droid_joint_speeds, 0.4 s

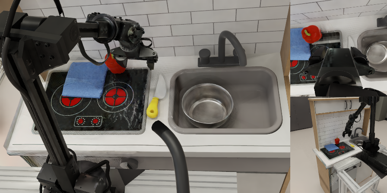R joints -13 12 33 11 28 -17, 320 -55 150, 32 2 -95, -9 -99 -5, 56. Camera -196 -227 754, 56 20 -80, 10 -98 -17

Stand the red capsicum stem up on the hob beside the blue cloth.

[0.29, 0.00, -0.04, -0.20, -0.06, 0.29, 0.00]
